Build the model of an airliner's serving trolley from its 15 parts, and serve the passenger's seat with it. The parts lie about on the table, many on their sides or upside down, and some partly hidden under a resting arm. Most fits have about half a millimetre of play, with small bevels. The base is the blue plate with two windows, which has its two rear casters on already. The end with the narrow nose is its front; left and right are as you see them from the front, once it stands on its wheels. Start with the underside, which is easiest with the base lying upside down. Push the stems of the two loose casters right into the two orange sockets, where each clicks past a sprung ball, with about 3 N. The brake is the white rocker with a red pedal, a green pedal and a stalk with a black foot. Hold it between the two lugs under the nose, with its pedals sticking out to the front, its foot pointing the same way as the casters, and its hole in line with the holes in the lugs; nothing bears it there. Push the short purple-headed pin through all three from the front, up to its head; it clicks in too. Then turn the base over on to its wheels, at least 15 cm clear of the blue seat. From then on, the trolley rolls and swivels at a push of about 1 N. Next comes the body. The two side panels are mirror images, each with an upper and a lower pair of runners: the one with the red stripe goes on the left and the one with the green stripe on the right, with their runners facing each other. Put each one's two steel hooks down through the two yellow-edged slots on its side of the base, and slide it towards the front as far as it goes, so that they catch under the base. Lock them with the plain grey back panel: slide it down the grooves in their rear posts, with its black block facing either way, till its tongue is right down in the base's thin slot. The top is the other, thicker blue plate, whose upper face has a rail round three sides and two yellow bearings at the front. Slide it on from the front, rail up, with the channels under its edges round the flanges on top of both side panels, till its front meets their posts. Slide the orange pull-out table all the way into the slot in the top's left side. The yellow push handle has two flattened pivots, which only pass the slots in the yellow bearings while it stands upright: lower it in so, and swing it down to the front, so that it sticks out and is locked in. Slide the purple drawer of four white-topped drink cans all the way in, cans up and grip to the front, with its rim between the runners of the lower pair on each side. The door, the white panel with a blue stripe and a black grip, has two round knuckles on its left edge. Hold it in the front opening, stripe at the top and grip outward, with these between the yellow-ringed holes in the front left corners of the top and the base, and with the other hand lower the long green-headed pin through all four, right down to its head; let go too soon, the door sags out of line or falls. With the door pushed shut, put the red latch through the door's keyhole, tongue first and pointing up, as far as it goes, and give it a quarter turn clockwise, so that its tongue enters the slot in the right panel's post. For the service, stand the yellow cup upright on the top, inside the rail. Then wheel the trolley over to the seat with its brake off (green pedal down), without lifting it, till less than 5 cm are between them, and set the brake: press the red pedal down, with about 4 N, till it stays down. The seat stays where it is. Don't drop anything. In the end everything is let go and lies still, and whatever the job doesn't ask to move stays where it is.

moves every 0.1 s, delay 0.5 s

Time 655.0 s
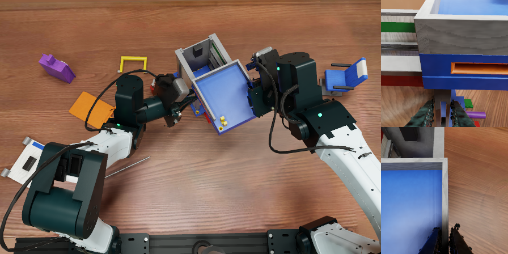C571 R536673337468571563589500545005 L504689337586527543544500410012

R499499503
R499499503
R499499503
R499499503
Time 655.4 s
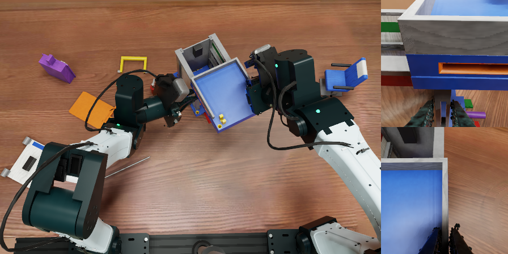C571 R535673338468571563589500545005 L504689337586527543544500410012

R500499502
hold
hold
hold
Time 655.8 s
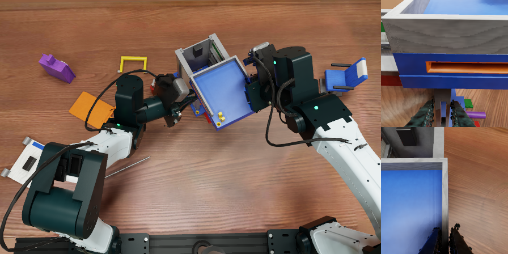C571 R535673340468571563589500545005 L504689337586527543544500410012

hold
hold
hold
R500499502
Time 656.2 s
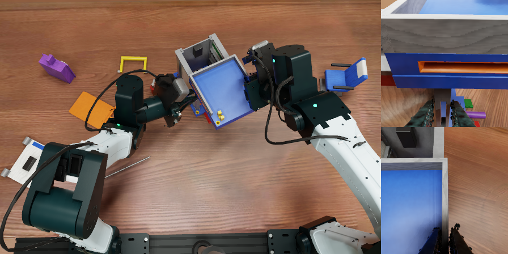C571 R534673340468571563589500545005 L504689337586527543544500410012

R499499504
R498499506
R497499506
R497499506
R497499506
R497499507
R497499507
R497499507
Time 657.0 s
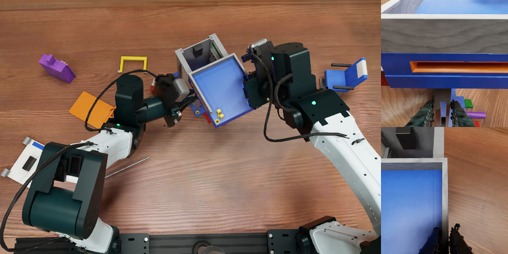C571 R534673341468572562589500545005 L504689337586527542544500410012

R497499506
R497499507
R497499507
R497499507
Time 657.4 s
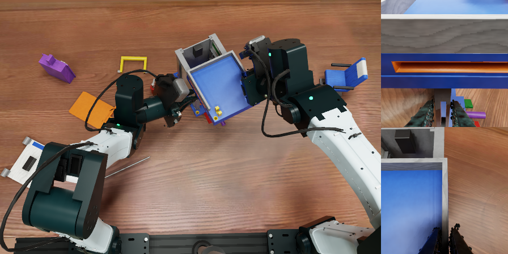C571 R533673343469572562589500545005 L504689337586527542544500410012

R497499507
R497499506
R498499504
R499499502
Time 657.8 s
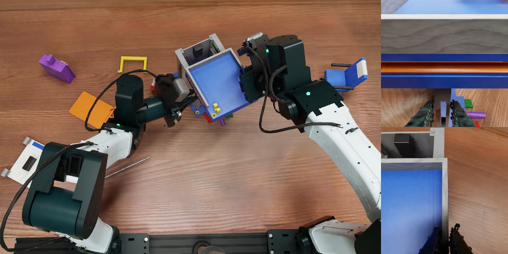C571 R532673345469572562589500545005 L504689337586527542544500410012

R500499502
R500499502
hold
hold
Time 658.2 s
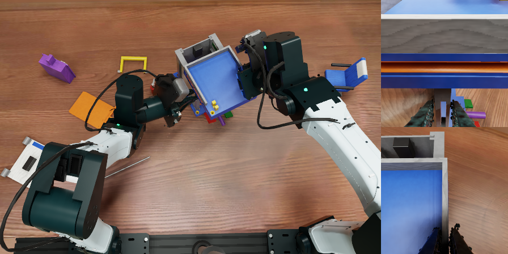C571 R531673347469572562589500545005 L504689337586527543544500410012

hold
hold
R499499502
R498500504
R497500506
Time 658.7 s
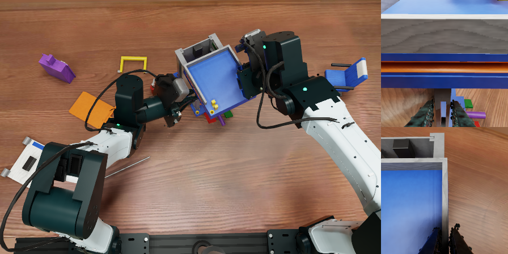C571 R531673347469572562589500545005 L504689337586527542544500410012

R496499507
R496499508
R496499508
R496499508
R496499508
R495499509
R495499509
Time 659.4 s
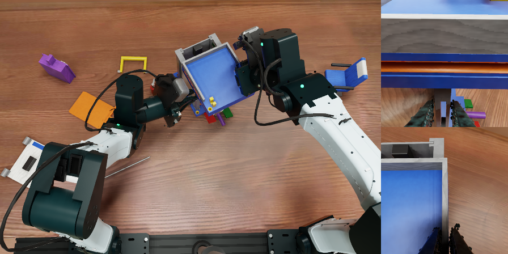C571 R530673349469571563590500545005 L504689337586527542544500410012

R496499509
R496499508
R496499508
R496499508
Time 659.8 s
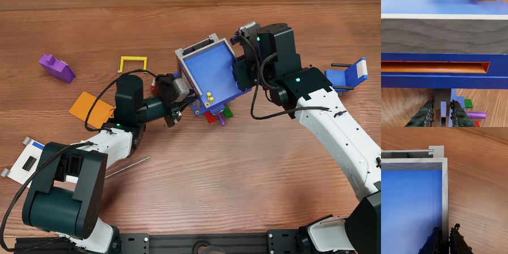C571 R528673352469571563590500544005 L504689337586527542544500410012

R496499508
R496499508
R496499508
R496499508
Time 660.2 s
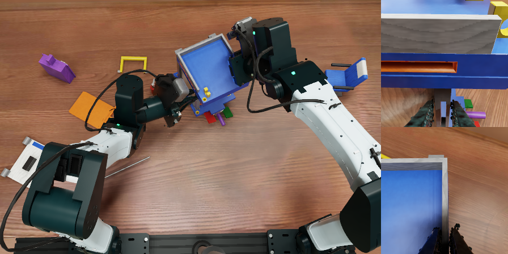C571 R527673355469571563590500544005 L504689337586527542544500410012

R497499507
R497499506
R498499505
R498500504
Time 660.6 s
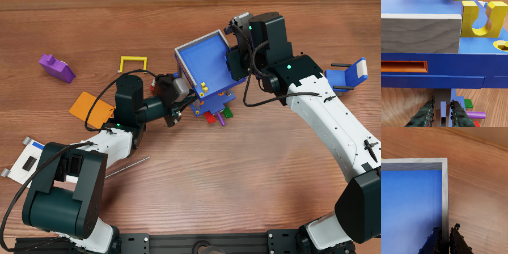C571 R525673358469571563590500544005 L504689337586527542544500410012

R499499502
hold
R500498502501500500500 L501500499
R500497503 L502500497
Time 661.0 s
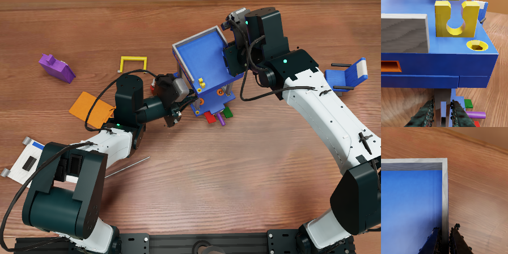C571 R524673361468571563590501544005 L504689337586527542544500410012

R500497503 L502500496500501500490
R500496504502501500500 L503501495
R500496504 L503500495
R501496504 L503501495
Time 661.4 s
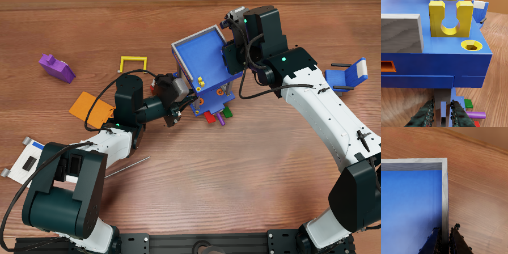C571 R523673362468571563590501545005 L504689337586527543544500410012

R500497503 L502500497
R500498502501500500500 L500500498
R500499501 L500500499500500500490
R500499501 L499500500
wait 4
L501500499500500500522
L501500499500500500522
L500500499500500500515
R501500498
R501500498
R501500498
R501500498
R501500498
L493498497
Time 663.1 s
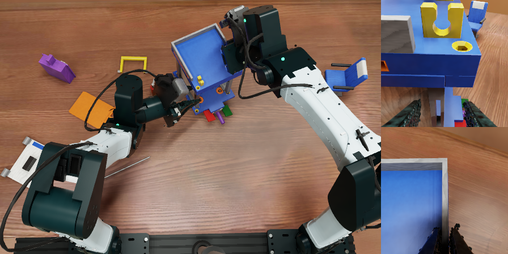C571 R523673362469571564590500544005 L504689337587527542544500410032

L487497494
L485493492
L484488494504500500500
L486488494504501500500
L488491494504501500500
L490492495504501500500
L491492495503501500500
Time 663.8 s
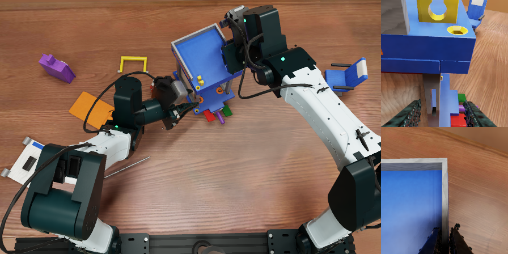C571 R523673362469571564590500544005 L503691336586529542544497410032

L491492495503501500500
L490491496503501500500
L492492497503501500500
L495493498504501500500
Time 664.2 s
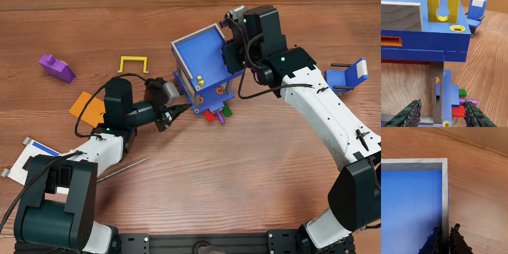C571 R523673362469571564590500544005 L498689334586528542545498411032

L497494498504501500500
L498495499503501500500
L498494500503500500500
L497493500503500500500
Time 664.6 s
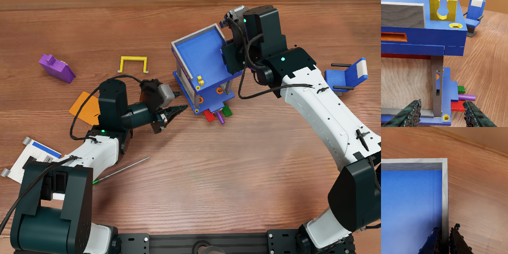C571 R523673362469571564590500544005 L496688333586528542545497411032

L498494500
L499497500
hold
hold
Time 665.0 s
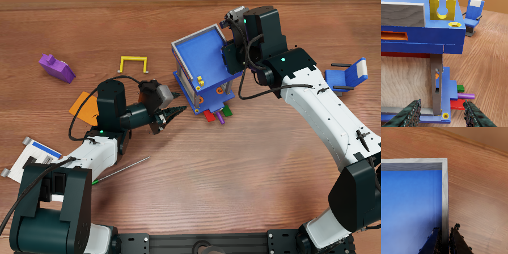C571 R523673362469571564590500544005 L496688332586528542544498410032

hold
L493503498494495501500
L486506496488489501500
L481507495485484502500
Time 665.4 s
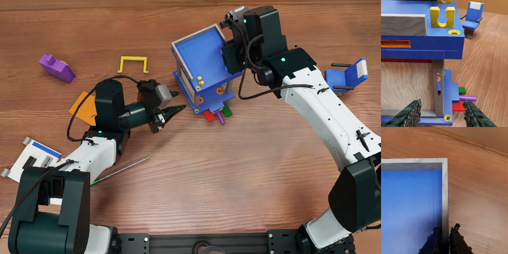C571 R523673362469571563590500544005 L495686332586527543544500410032

L479508498484481502500
L478510499483480502500
L476511499483479502500
L476511499483478502500
L475511499483478502500
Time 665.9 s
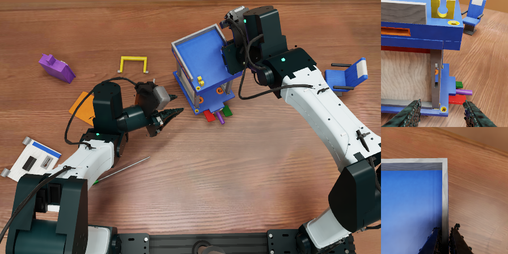C571 R523673362469571563590500544005 L493688330584531544548494412032

L475511499483477503500
L474512499483477503500
L474511499484476503500
L473512498485476503500
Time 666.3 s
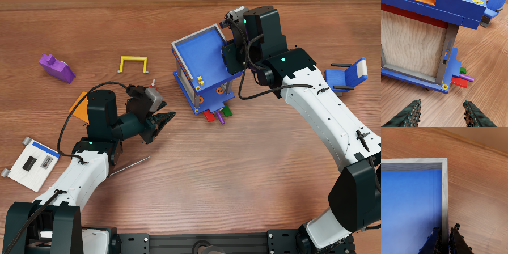C571 R523673362469571564590500544005 L487690327575541551562481424032

L473511498486475504500
L473512497486475504500
L472513497486475505500
L472512497486475505500
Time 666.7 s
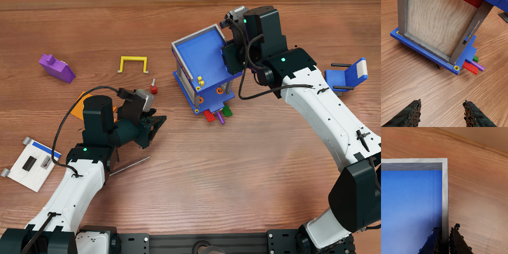C571 R523673362469571564590500544005 L481693324563553556576470442032

L471510497488474505500
L471507499490474506500
L471505500491473506500
L471505499491473507500
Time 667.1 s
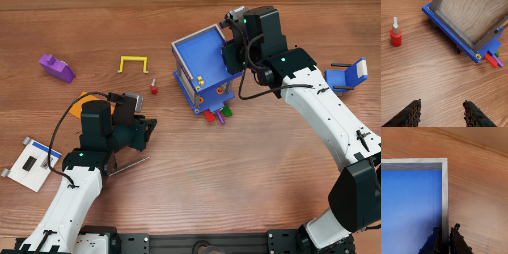C571 R523673362469571564590500544005 L474696322549564559587466465032

L470503500492473508500
L471500501494473508500
L470498503495473509500
L470497503496473510500
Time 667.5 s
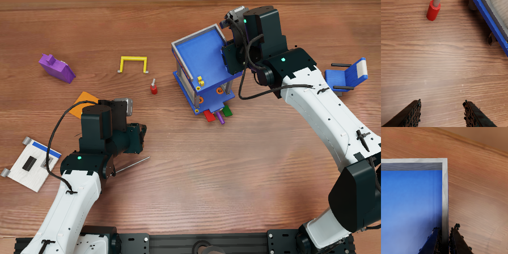C571 R523673362469571564590500544005 L466701318532576557594467491032

L471498504497473511500
L472500503496473512500
L479500509497472512500
L487497515498472513500
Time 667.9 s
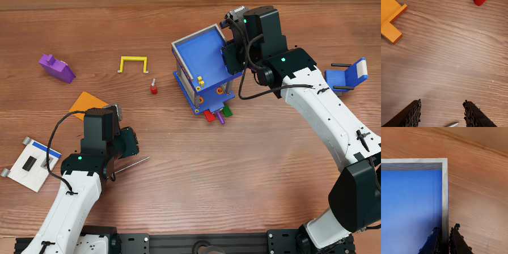C571 R523673362469571564590500544005 L458706314514585552595474518032

L492495520501472515500
L492494521504472516500
L492494521507472518505
L492493521509473519505
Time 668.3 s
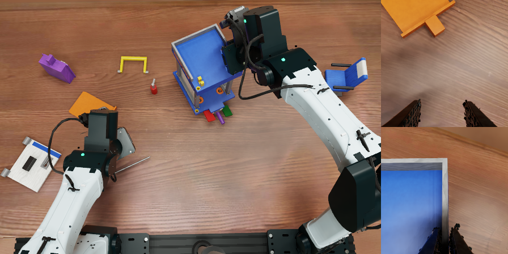C571 R523673362469571564590500544005 L451708312494589546590485541032

L493493522513475520500
L493492522516476520500
L494492521518479521500
L495491522520481521500
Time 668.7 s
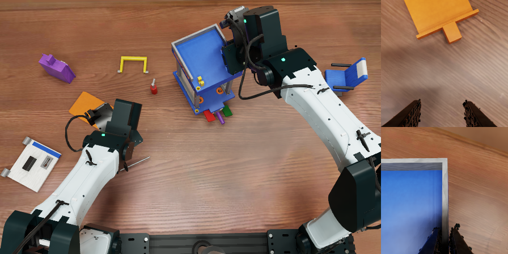C571 R523673362469571564590500544005 L451710315474589537580499560033

L496491522522484522500
L497490522524486522500
L497493518521490517505
L497495516517494513505
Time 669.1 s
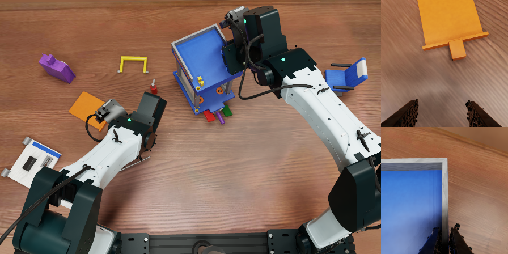C571 R523673362469571564590500544005 L451711319452581535566507575037

L497497514513496509500
L498500511510498508500
L499502508508499508500
L498504506506499508500
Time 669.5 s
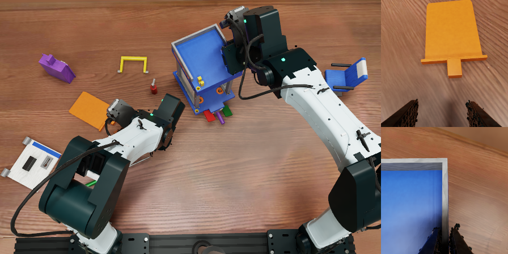C571 R523673362469571563590500544005 L451713323434566537554507584038

L498506504504499508500
L498505502503499508500
L498502502503499507500
L499499502504500506500
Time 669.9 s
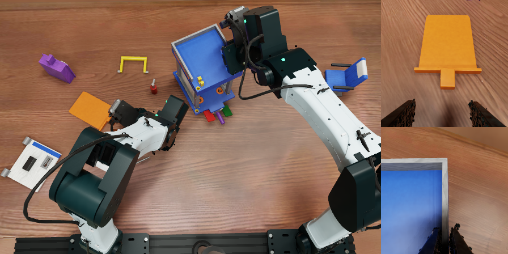C571 R523673362469571563590500544005 L450714326429558541550500587041

L500498502504500506500
L499499501503500506500
L499499501502500506500
L499499501502500505500
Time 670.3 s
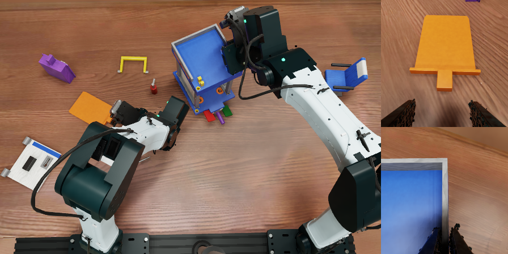C571 R523673362469571563590500544005 L450716327428556541549500587041

L500499501502500503500
L500498501
L500500501
hold
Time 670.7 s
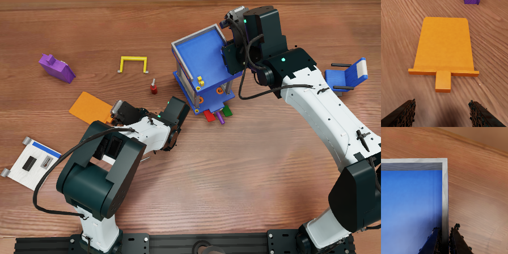C571 R523673362469571563590500544005 L450716327427554542549499587041

hold
hold
hold
L495508503
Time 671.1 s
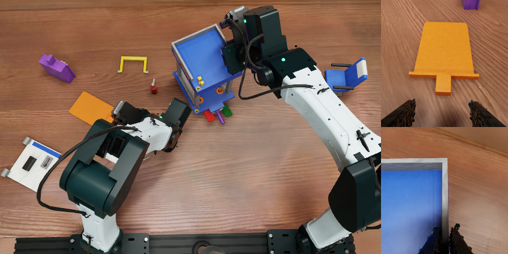C571 R523673362469571563590500544005 L450715327425550543549499587041

L490513505
L486517502496501501500
L485514499494501502500
L487512500493501502500
L489510501494501501500
L489510501495501501500
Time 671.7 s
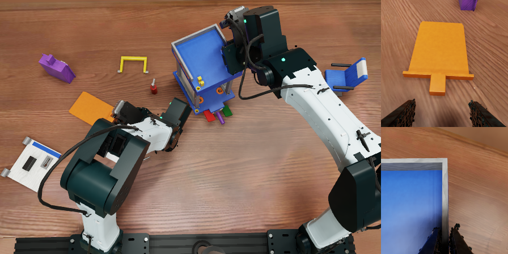C571 R523673362469571563590500544005 L450716329426550545549495587041

L491508499495501501500
L492508499495501501500
L491508500496501500500
L490508501496500500500
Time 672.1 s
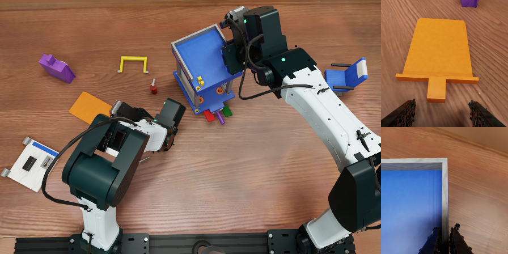C571 R523673362469571563590500544005 L447720330425549545549496587041

L491507499495500500500
L494506498495501500496
L496504499497501499500
L497504498496501499500
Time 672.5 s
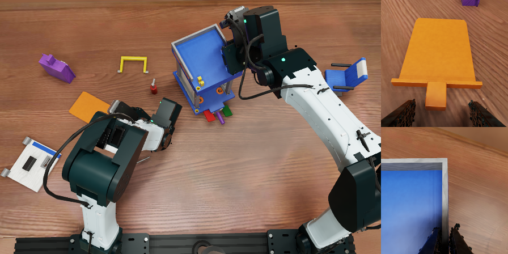C571 R523673362469571563590500544005 L445721331425549545550496587041

L497504498497500499500
L497503498497500499500
L497502498
L498502498498500500494
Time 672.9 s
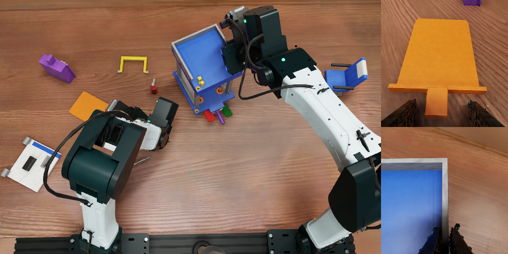C571 R523673362469571563590500544005 L443722332425549544550498587039

L499501499499500500494
hold
hold
hold
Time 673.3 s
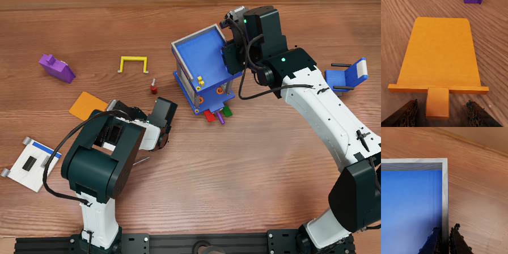C571 R523673362469571563590500544005 L443723332425550544550498587038

hold
L500501500500500500494
L500501499500500500494
hold
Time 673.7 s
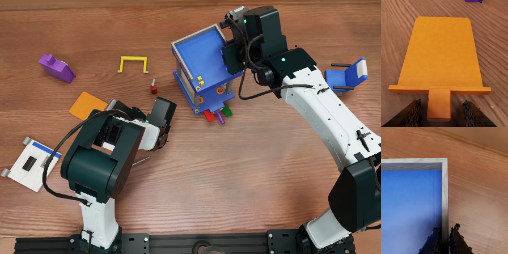C571 R523673362469571563590500544005 L443723332425550544550499587033

hold
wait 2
L500500500499500500481
L500501499499500500481
L501500501500500499491
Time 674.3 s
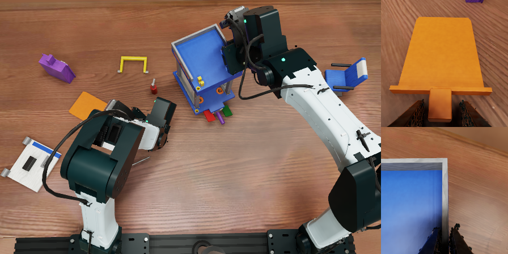C571 R523673362469571563590500544005 L443723332425550543550499587027

L501500501500500499491
L501500501500500499491
hold
hold
hold
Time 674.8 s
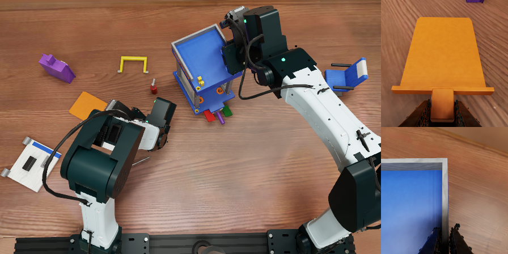C571 R523673362469571563590500544005 L442723331425550543550500587018

hold
hold
hold
L501500502
L501500502
L501500502
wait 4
L501485501
L501470501
L502457502497503498490
L503447507496505496490
L503443511493507496490
L503446511491510496490
L504450510489512496490
L504452508487514496490
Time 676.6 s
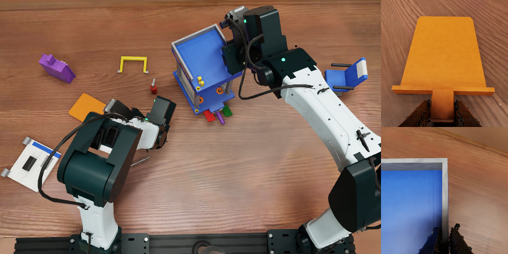C571 R523673362469571563590500544005 L442721329426554540550506586018

L504451509488515495490
L504451509488516495490
L504451508489517494490
L504452508490518494490
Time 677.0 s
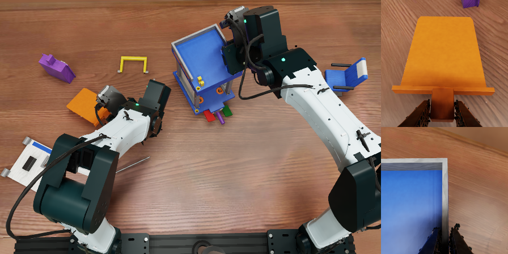C571 R523673362469571563590500544005 L444707330433566536557514581018

L504457508491519493490
L504461508492520493490
L503469506492520492490
L503474505492521492490
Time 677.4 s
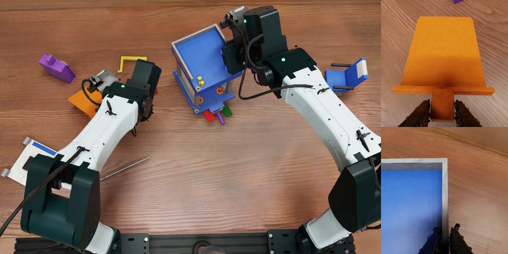C571 R523673362469571563590500544005 L445695330444578529569523569018

L504481505493522492490
L505486506494523492490
L505490505495523491490
L504491505495523491490
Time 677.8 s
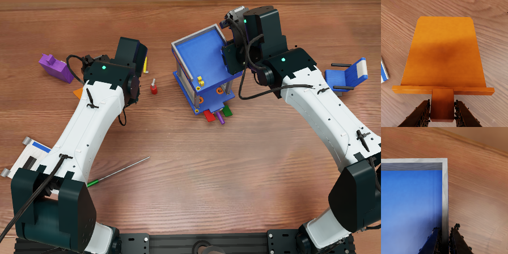C571 R523673362469571563590500544005 L446685330458588524582524552018

L504492505496524490490
L505493506498525490490
L506496506499525490490
L507496505500526490490
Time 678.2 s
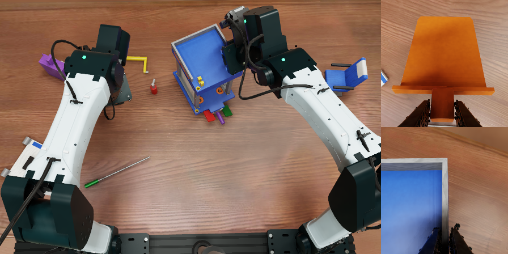C571 R523673362469571563590500544005 L448682330475595521593518533018

L507496505501526489490
L506495506503526489490
L506495506505525489490
L507495506506525489490
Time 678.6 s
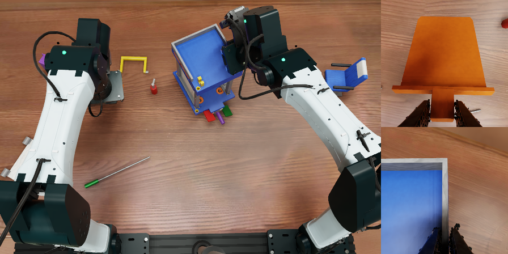C571 R523673362469571563590500544005 L449680330492598519599506512018

L507495505508525488490
L507495505509525488490
L507495505511525488490
L509497504512524489490
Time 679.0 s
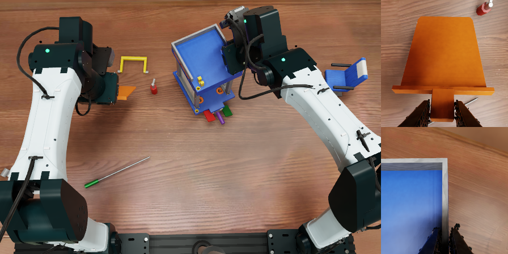C571 R523673362469571563590500544005 L450680330510598518599492490018

L509498503513524489490
L509500502514523489490
L508502502516522489490
L508502502517521489490
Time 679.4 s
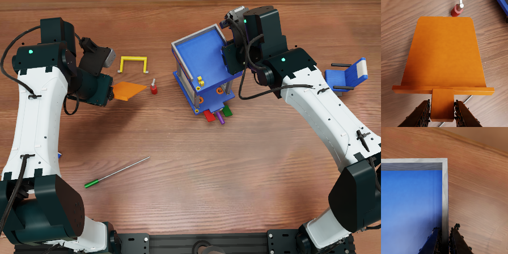C571 R523673362469571563590500544005 L451679331528594519593479469018

L509501501518520489490
L509499501519520489490
L509499500520519490490
L509499501522518490490
